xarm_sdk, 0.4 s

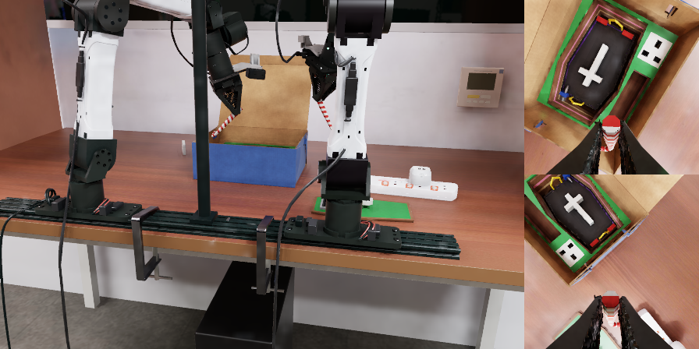R 323 -173 217, 36 29 -89, 71 -70 6, 11. L 328 34 175, 19 -28 -94, -91 -42 -6, 12. Camera -749 -257 367, 93 19 -31, 20 -98 1
right.set_servo_cartesian([322.6, -172.6, 217.2, 176.3, -27.2, 46.8])
right.set_gripper_position(111)
left.set_servo_cartesian([327.9, 34.3, 175.5, -176.6, -19.5, -66.4])
left.set_gripper_position(113)

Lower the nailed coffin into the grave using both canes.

right.set_servo_cartesian([308.0, -195.4, 192.9, 176.1, -17.7, 65.9])
right.set_gripper_position(0)
left.set_servo_cartesian([316.4, 23.4, 155.4, -179.8, -9.6, -80.4])
left.set_gripper_position(0)
